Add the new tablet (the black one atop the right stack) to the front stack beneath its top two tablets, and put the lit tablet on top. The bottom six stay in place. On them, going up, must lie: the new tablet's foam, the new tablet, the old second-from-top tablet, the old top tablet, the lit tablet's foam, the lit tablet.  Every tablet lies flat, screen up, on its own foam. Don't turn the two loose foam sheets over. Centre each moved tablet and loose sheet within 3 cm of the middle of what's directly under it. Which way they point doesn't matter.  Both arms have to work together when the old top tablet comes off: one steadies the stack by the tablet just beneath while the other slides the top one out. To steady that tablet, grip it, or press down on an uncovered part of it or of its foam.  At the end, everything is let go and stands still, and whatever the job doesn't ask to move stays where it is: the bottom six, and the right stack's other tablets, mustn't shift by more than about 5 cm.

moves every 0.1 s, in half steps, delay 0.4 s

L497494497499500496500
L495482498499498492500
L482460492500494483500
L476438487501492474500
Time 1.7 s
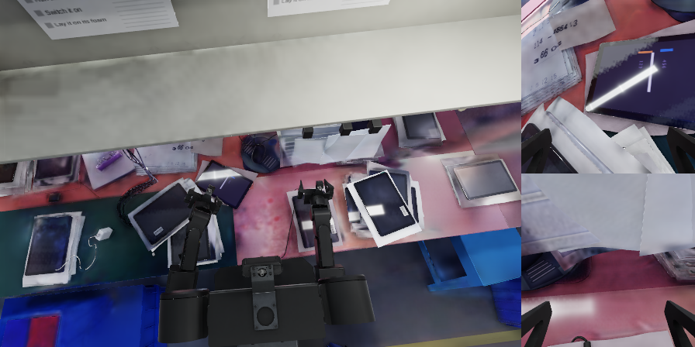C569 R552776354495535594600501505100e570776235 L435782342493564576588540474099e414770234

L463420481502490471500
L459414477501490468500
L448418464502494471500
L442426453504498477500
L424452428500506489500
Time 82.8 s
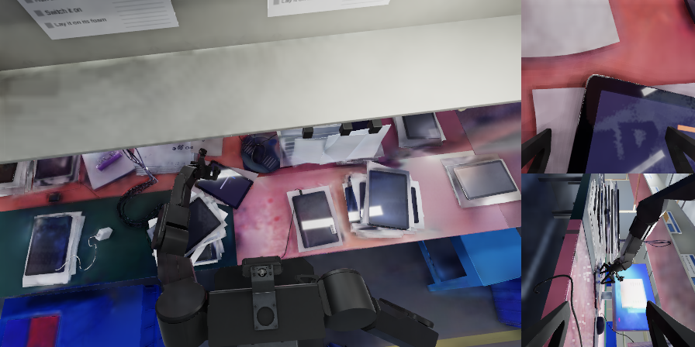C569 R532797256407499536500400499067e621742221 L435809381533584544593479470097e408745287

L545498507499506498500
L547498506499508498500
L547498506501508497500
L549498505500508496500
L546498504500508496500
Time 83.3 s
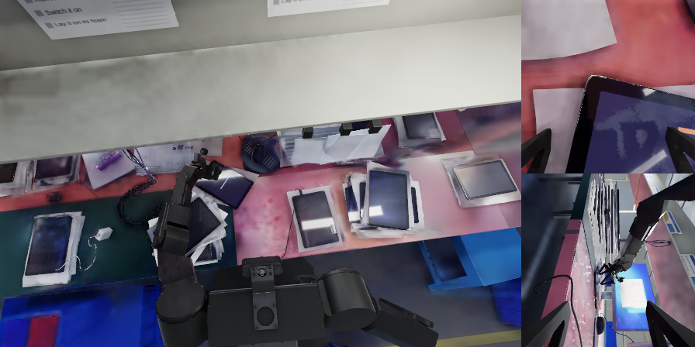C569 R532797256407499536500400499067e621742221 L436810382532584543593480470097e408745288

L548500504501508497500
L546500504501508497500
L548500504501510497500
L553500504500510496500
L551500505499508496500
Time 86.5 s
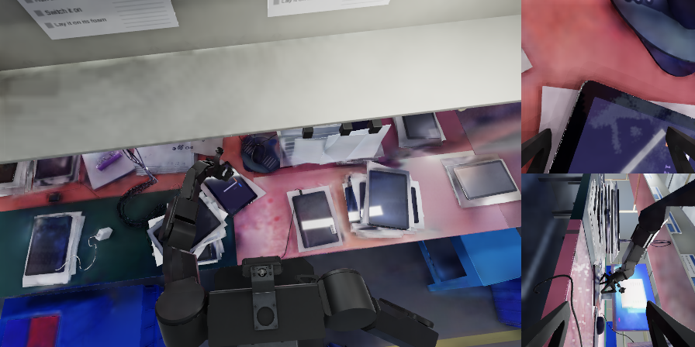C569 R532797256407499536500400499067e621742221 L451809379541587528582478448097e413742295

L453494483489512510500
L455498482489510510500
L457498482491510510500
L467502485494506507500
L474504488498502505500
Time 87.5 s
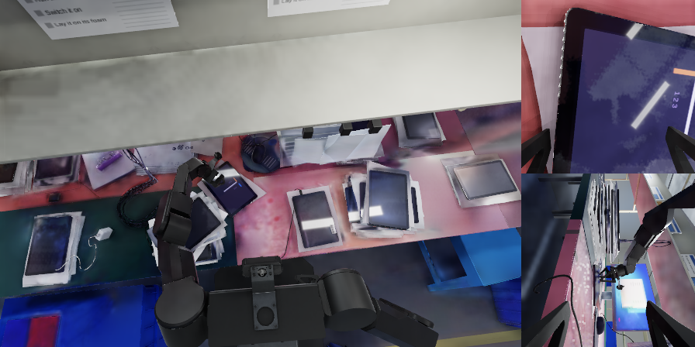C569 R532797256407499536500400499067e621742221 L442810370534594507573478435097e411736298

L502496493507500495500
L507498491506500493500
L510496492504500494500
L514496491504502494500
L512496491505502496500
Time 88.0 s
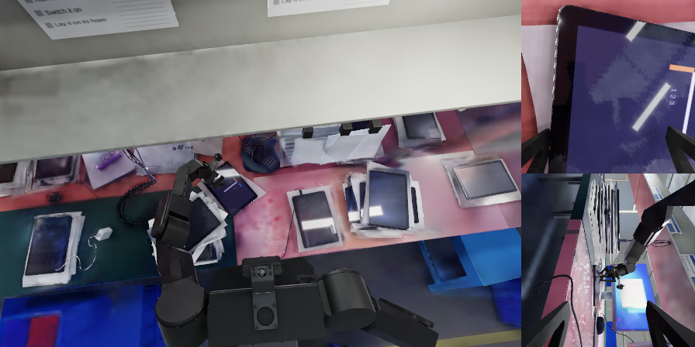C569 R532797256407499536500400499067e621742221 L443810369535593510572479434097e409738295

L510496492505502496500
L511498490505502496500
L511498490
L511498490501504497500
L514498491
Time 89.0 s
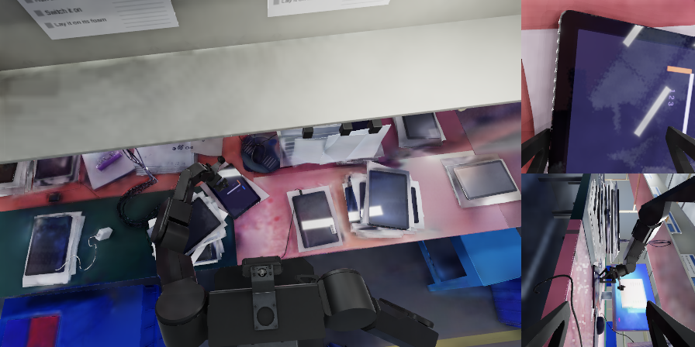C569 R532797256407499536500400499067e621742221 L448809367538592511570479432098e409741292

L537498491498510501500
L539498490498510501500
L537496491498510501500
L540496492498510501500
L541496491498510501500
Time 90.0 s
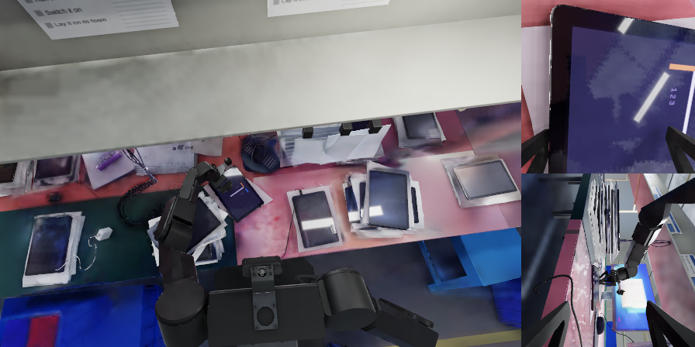C569 R532797256407499536500400499067e621742221 L454810363531595502566480427098e412742294

L540496487500510500500
L538498486499508498500
L537498484499508498500
L536500482499508498500
L537502480499508498500
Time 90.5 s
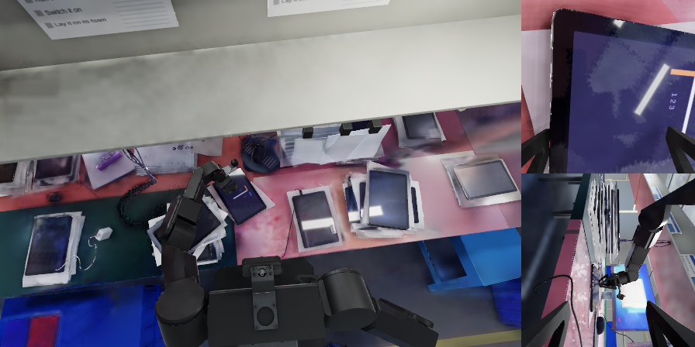C569 R532797256407499536500400499067e621742221 L459810362529596498563480425098e415742295

L539502479499508498500
L540504477499510496500
L540504477499510496500
L536506476499508496500
L534506477500508496500
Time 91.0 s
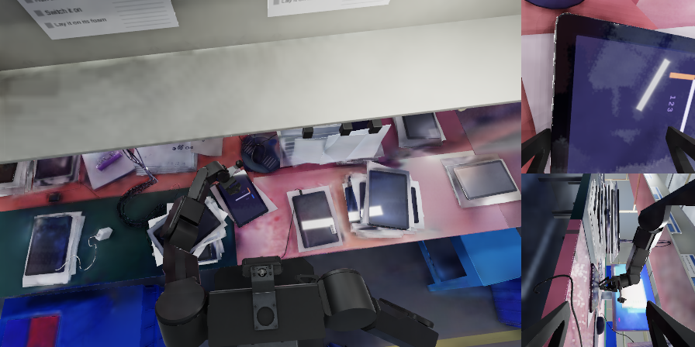C569 R532797256407499536500400499067e621742221 L463809360527596497560480422098e417743295

L527506480499506498500e499502496
L519506482e497500499
L510506486
L503506490
L503506490
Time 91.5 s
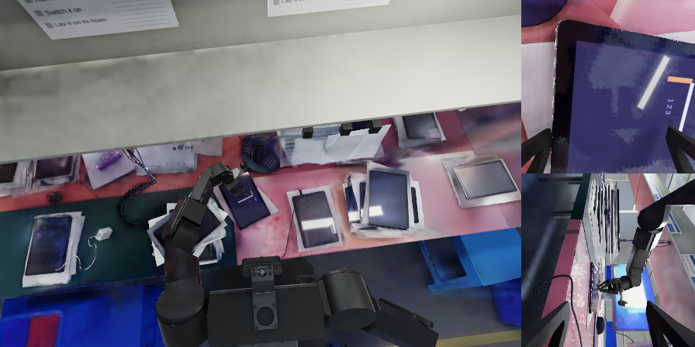C569 R532797256407499536500400499067e621742221 L468809358528596495557479420098e418744295

L501506491
L501506491
L501506491
L499506492
L500506494
L500506494
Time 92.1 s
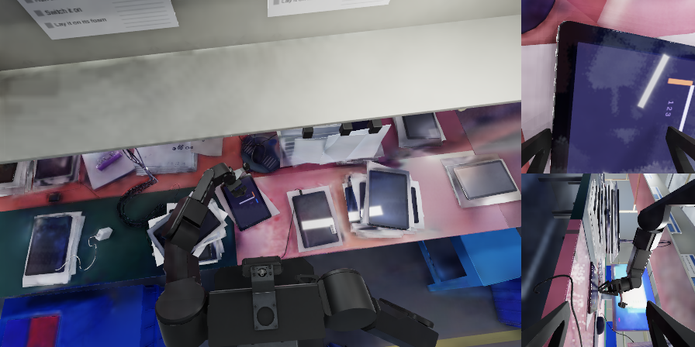C569 R532797256407499536500400499067e621742221 L469809358527596495556480419098e418743295

L499506496
L499504496
L499504496
L499504496
L499504496
L499504496
L499504496
L499504498
hold
L497504499
L497502499
L499502498
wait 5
L498498505
L496494512
L501494527501496497500
L505494543503492497500
L511498547503490497500
L511502541504492499500
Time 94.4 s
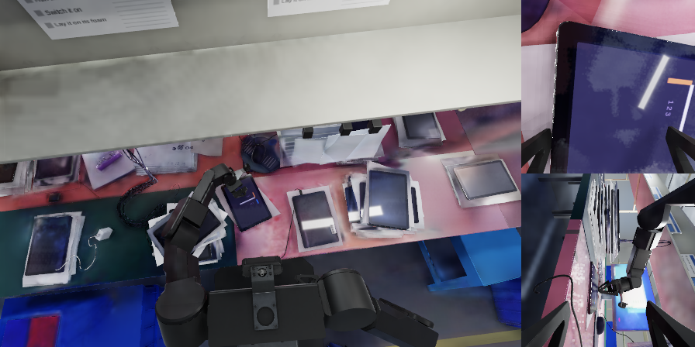C569 R532797256407499536500400499067e621742221 L470809357528596495554479419098e418743296

L505506526503494501500
L503510514
L505508507
L506508500
L509508497
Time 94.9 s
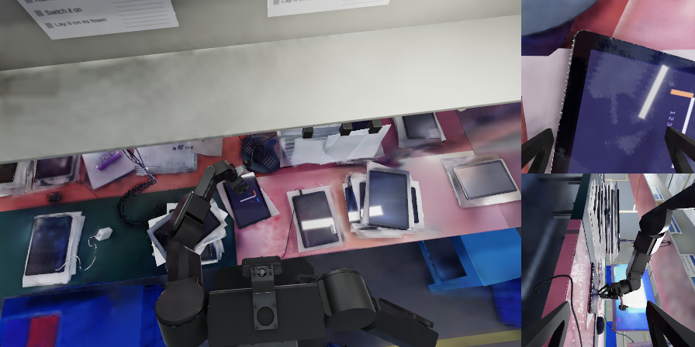C569 R532797256407499536500400499067e621742221 L472809362533594498556479420096e421742299

L512508491498500501500
L513508489
L516508486498502501500
L520508484
L521508482498506501500
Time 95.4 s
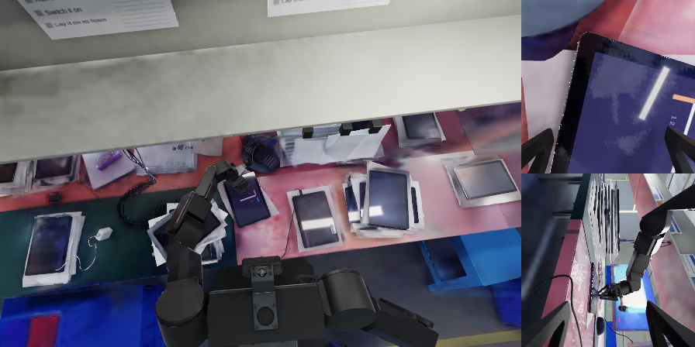C569 R532797256407499536500400499067e621742221 L473809363532595499557480421096e422742299

L522508479498506501500
L522508479
L523508481498506501500
L521508482498506501500
L522508479498506501500
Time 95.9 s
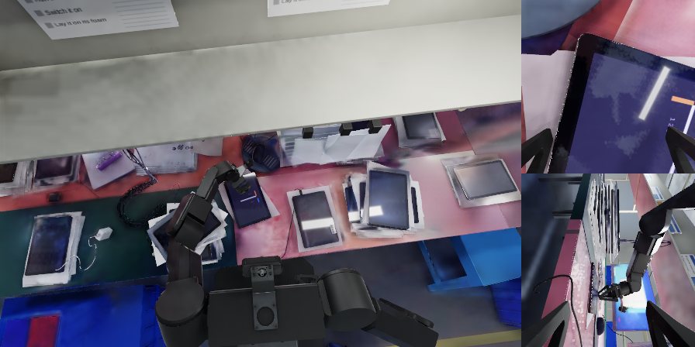C569 R532797256407499536500400499067e621742221 L474809362532595499557480420098e422743298

L526508478498506501500
L524508478500506500500
L524508478500506500500
L526508478497506499500e504502499
L521508477497506499500e502502499
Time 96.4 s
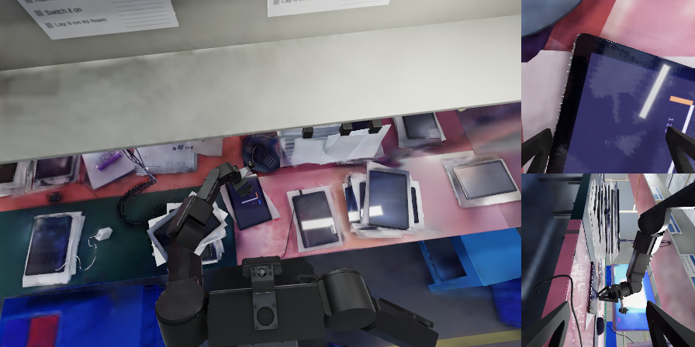C569 R532797256407499536500400499067e621742221 L477809359531595498555480419098e422744297

L518510479499508503500
L516510479501506502500
L519508476500506500500
L520508473500506500500
L517508477498506501500
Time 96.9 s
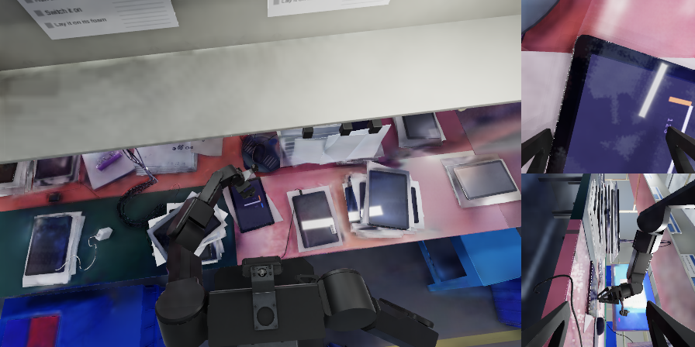C569 R532797256407499536500400499067e621742221 L480809356532595497553479417098e422745296

L516508475498506501500
L514510476498506501500
L516510475500506500500
L516510475501506502500
L518508472498506501500
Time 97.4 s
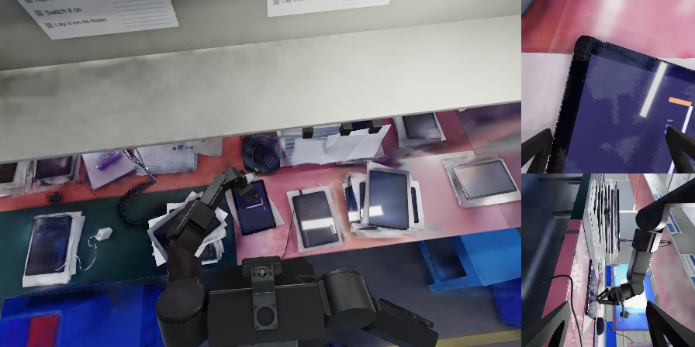C569 R532797256407499536500400499067e621742221 L484809353533594497550479416098e422747294

L515508471498508501500e495500498
L514508474498506501500e495500498
L511510472501508502500
L512510474499506503500
L513510472499506503500
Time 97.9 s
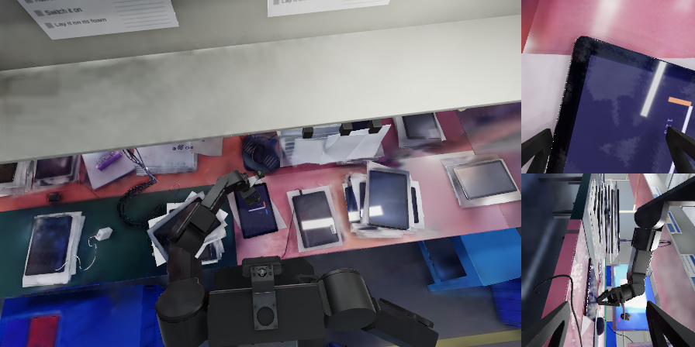C569 R532797256407499536500400499067e621742221 L487809349535594496547479414098e422748293

L512508474499506503500
L513508472500506500500
L513510472500506500500
L512508474
L509508478499506503500e496496501
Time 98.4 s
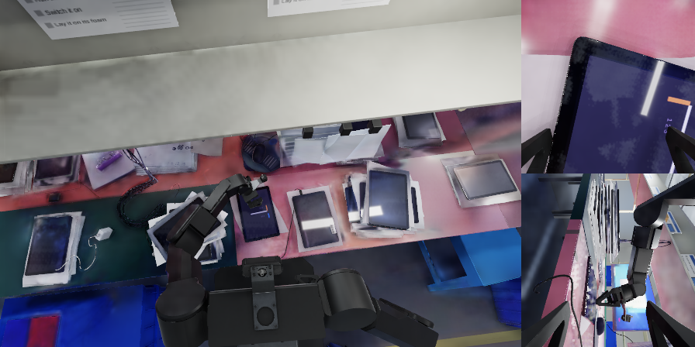C569 R532797256407499536500400499067e621742221 L490809345535593495544479412098e421749291

L505506483e495494504
L498508490
L496508495
L496508495
L496508495
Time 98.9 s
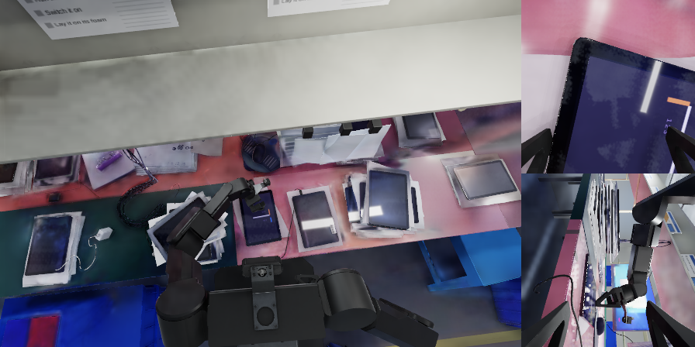C569 R532797256407499536500400499067e621742221 L493809341536593495541479411098e421750290

L496508495
L496508495
L496508495
L496508495
L496508495
L496508495
L496508495
L496508495
L497508492
L500508487499504503500
L500508483499506503500
L501508478499506503500
L500508477499506503500
L500508477499506503500
L499508479499506503500
L498510477499506503500
L498510477499506503500e490494502
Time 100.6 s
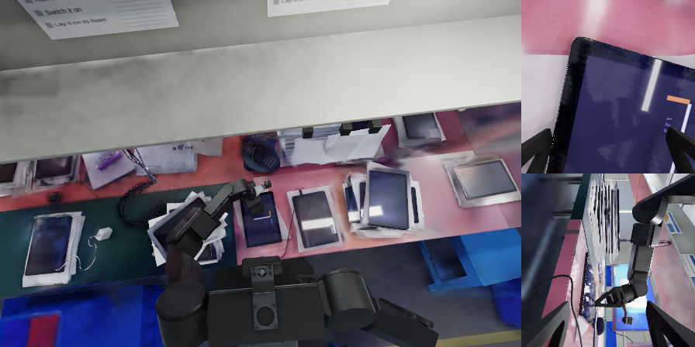C569 R532797256407499536500400499067e621742221 L494809339536593494538479410098e420750290

L497510475500506504500e490494502
L495510476500508504500
L496510478500508504500
L494510479500506504500
L495510476500506504500
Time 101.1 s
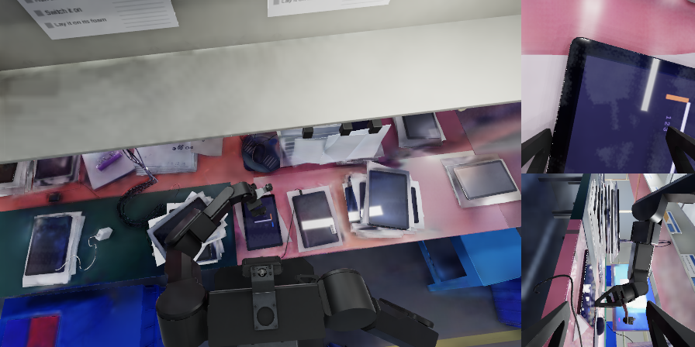C569 R532797256407499536500400499067e621742221 L496809335537592493535479409098e419751289

L497508475499506503500
L497508475499506503500
L495510476499506503500
L497510475499506503500
L495510476500506504500
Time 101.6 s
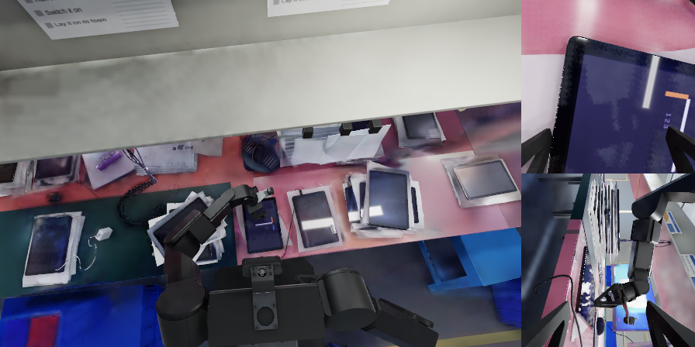C569 R532797256407499536500400499067e621742221 L497809331537592492531479407098e418751288

L495510476500506504500e490494502
L494510483500506504500e491492503
L491510488500504504500
L491510493
L489510493
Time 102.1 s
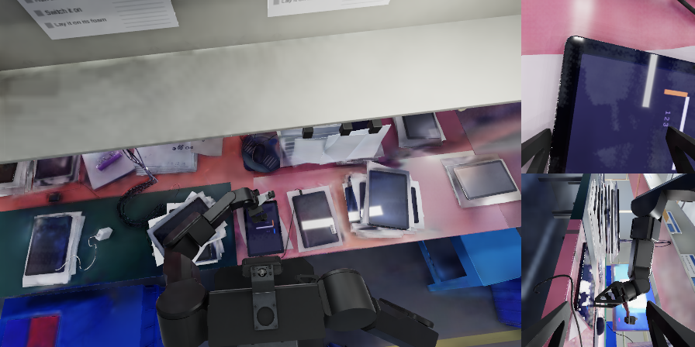C569 R532797256407499536500400499067e621742221 L498809328538592491529479407098e418751287

L489510493
L489510493
L489510493
L489510493
L489510493
L490510495
L489510493
L490510495
L489510493
L490510491
L493510486500504504500
L493510481500504504500
L495510476498504505500
L497510474497504503500
L495510474499506503500
L497510474499506503500
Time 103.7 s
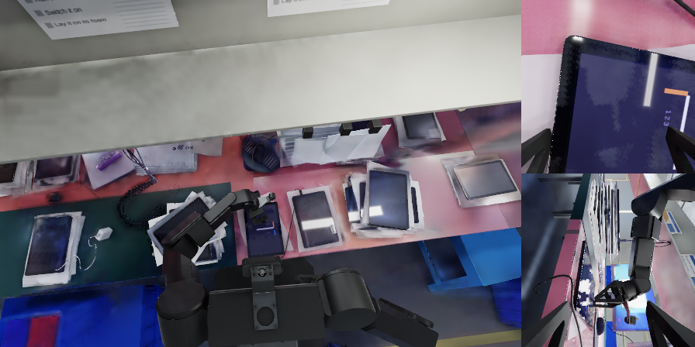C569 R532797256407499536500400499067e621742221 L498809326537592491527479406098e417751287

L496510472500506504500
L496510472
L498510471499504503500
L498510471499506503500e489496498
L496510472e489494498
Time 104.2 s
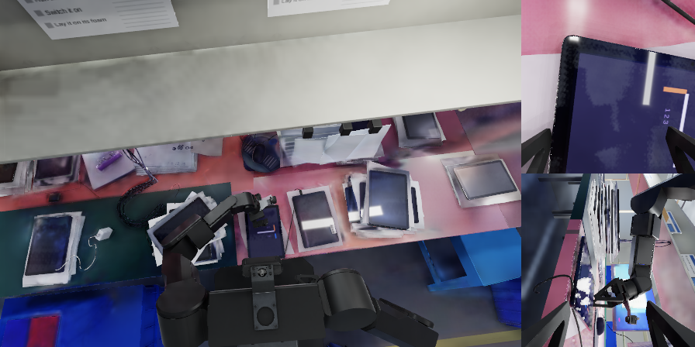C569 R532797256407499536500400499067e621742221 L499809323537592489525479405098e416752286

L495510470500506504500
L495510470499506503500
L495510470
L495510470499506503500
L497510469499506503500
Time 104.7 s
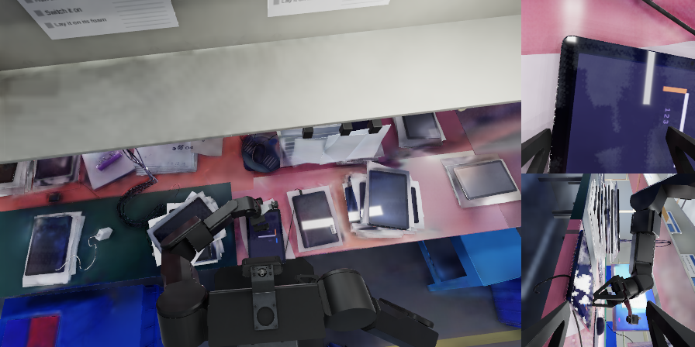C569 R532797256407499536500400499067e621742221 L501809317538592489522479405098e415753284

L495510470501506504500
L496510467
L496510467499504503500
L495510468
L493510470499504503500
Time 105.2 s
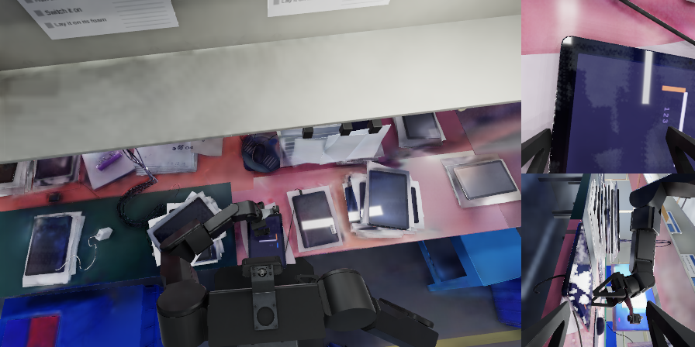C569 R532797256407499536500400499067e621742221 L502809313538592488519479404098e415754283

L494510472499506503500e491496499
L495510474500506504500e492496501
L491512482500504506500
L490510489500502504500
L489510493
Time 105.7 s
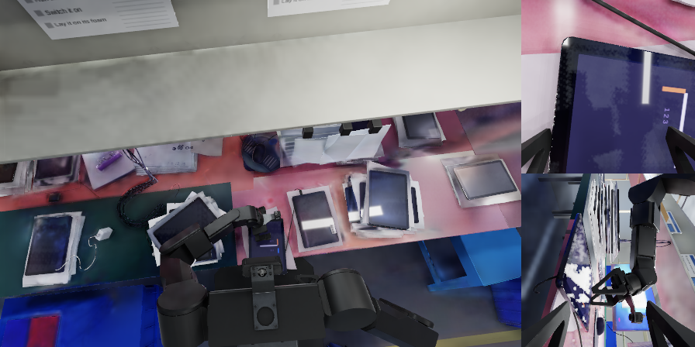C569 R532797256407499536500400499067e621742221 L503809307540591487517479404098e414755280

L487510494
L487510494
L487512494
L487510494
L487510494
L487510494500502506500
L487510494500502506500
L487510494
L487510494
L487510494
R495504498500502500492 L488504496
R490510495500502500492 L490498497
R475524490500502500463 L496494506
R465536487499502498468 L501488515
R461544491500504500460 L512488526
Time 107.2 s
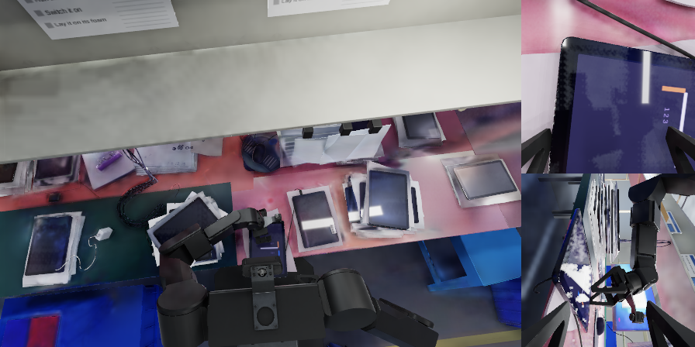C569 R531797256407499536501400499061e619744220 L504809305539591487516479403098e414755280

R460548496500504500479 L520490537
R467550502499502498487 L526494542
R473546508 L526500542
R483536506 L514506538e516484532
R485530501 L504510533e510482526
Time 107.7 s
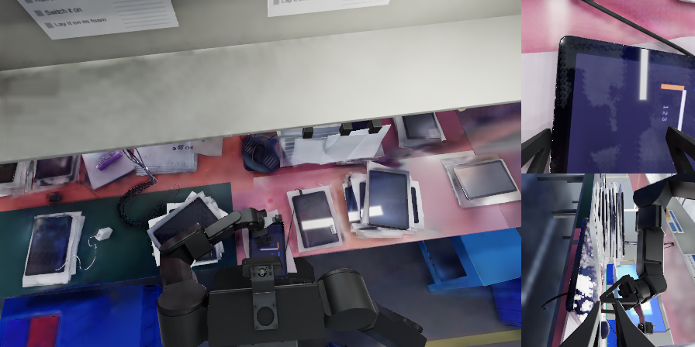C569 R523804252408499538501400500000e613749218 L504809305537592484515477404097e415755281

R491520499 L495512527
R495520498 L491510529501496504500
R498518501498498494500 L491510527502496506500
R498518505498498494500 L489512528502494506500
R497518510498498494500 L491510527502494506500
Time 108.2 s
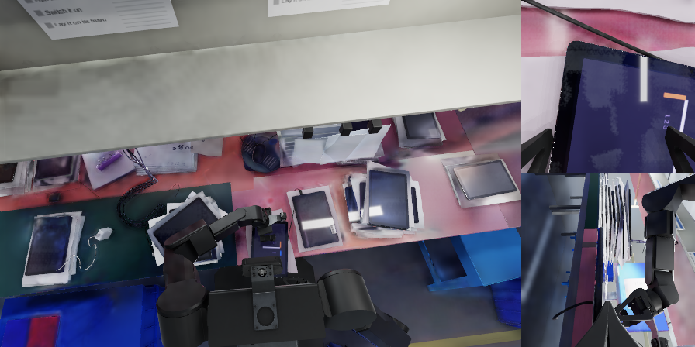C569 R519809254409497540503400499000e607755217 L509809307539591484513478403096e419754285

R499518513 L490510525502496506500
R498518518 L488510526502496506500
R498518524 L488510526502496506500
R500518528 L487510524503496508500
R501518532 L487510524503496508500
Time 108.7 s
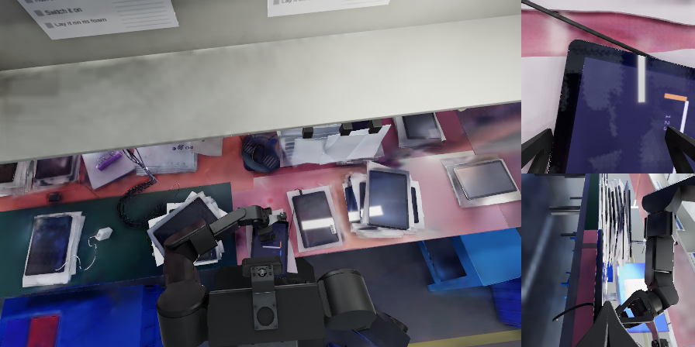C569 R519809254408497540503400499000e607755217 L509809307539591484513478403096e419754285

R500518536 L487510522502496506500
R502518540500502494500 L486510520500496506500
R504518539500502494500 L486510520501496508500
R506518540502504493500 L484510521503498508500
R506518540502504493500 L485510518502498506500
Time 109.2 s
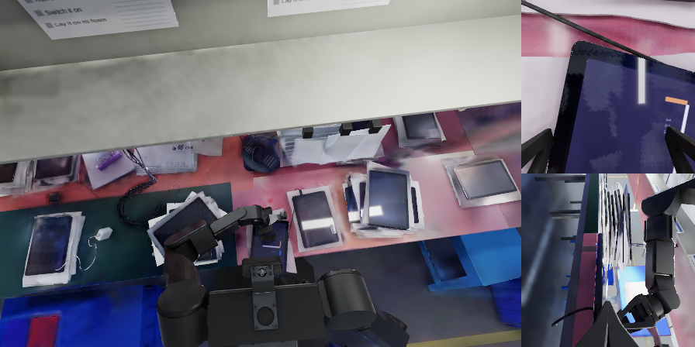C569 R518809255407496537504400500000e607756219 L510809308540590485513478403097e419754285

R506518538502504493500 L485510518500496506500
R507518536502504493500 L486510520500496506500
R508518533502504493500 L485510518503498508500
R508520529502504493500 L483510519503498508500
R509520524502504493500 L485510518500496506500
R509520524502504493538 L485510518500496506500
R510520526502506493538 L483510519503498508500
R510526526499506492531 L483510519503498508500
R500500500500500500512 L500500500500500500500
R500500500500500500505
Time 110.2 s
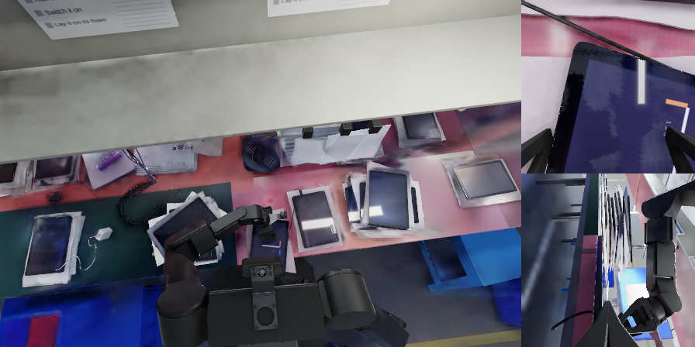C569 R517806255407493536507400498016e607756220 L510809308540590485514478403097e419754285

R501504502499500498505
R500506504
R500508504
R502508506
R502508506
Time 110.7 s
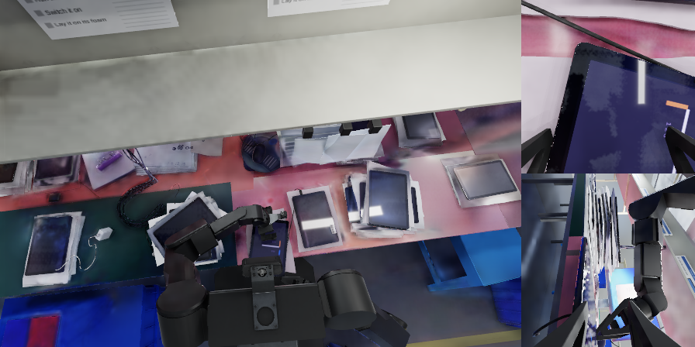C569 R517804254407490536510401497035e607755219 L510809308540590485514478403097e419754286

R504500500
R508492499
R523488498499502496500
R537486495498502494500
R559486493499504492500 L499492503
R571486497499504492500 L499484503
R578490499498504490500 L499470509
R575492500498504490500 L501458519
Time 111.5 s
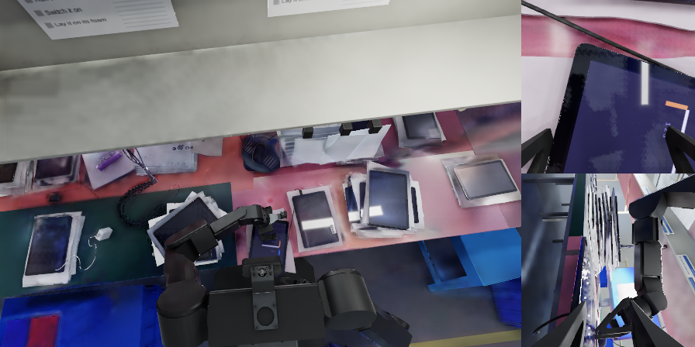C569 R521803253407493537507400498037e611752218 L510809308540590485514478403097e419754286

R554492502498504494500 L504454528
R535494502499504496500 L506454538508500497500
R517494505 L506460538508500497500
R510494503 L506464538509498497500
R506494504 L505468532509498495500
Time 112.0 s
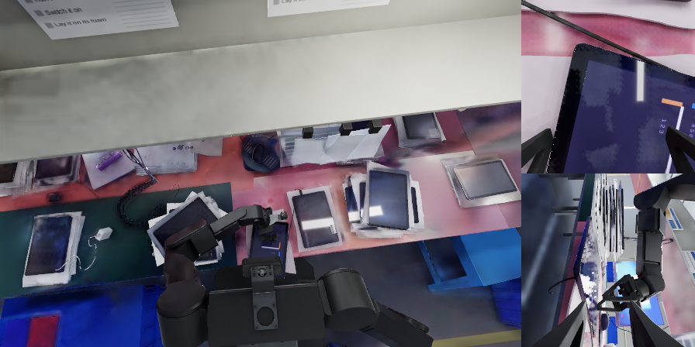C569 R535801252408500539500400501037e618744218 L509808306538591481514474404097e419753286

R507496506 L505468532509498495500e496482518
R506496504 L503470531508498497500e496482518
R506496504 L501472532508500499500
R506498504 L500480523506500498500
L500490511
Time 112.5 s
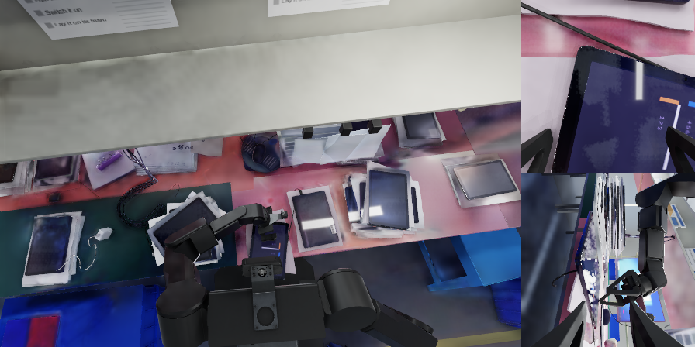C569 R537801252408501540499400501037e620742218 L510805307538590482514475404097e419752287

L501492508
L498494507
L500496504
hold
hold
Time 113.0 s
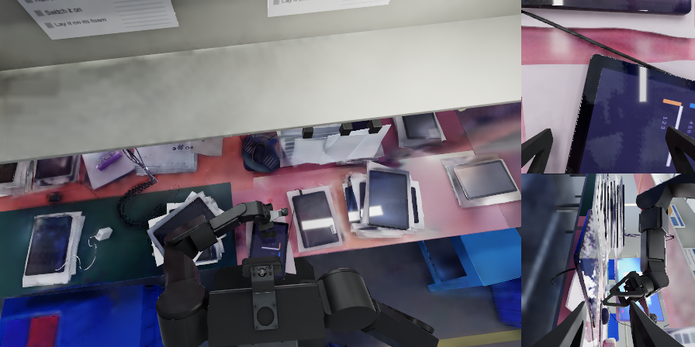C569 R537801252409501540499400501037e620742218 L510803310539591484513477403097e419751289

hold
R499508498500498500500 L506504504
R499516496 L513508506501498502500
R497540491500492500500 L528518513501496504500
R496560489500488500500 L546526515500496506500
R490572491499488498500 L545532513
R491574482497488499500 L530534506
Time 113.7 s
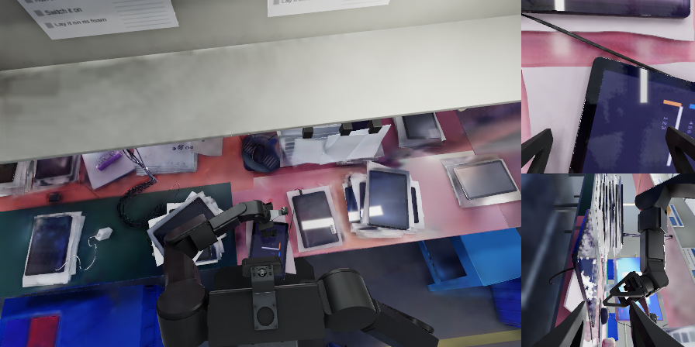C569 R538801251408500539500400500037e619744219 L511803311539591485514478403097e421751290

R494558483497492499500 L506536504
R493546488497494497500 L500534500
R486522490 L505526496
R477512496 L506520493
R459504498 L506518493
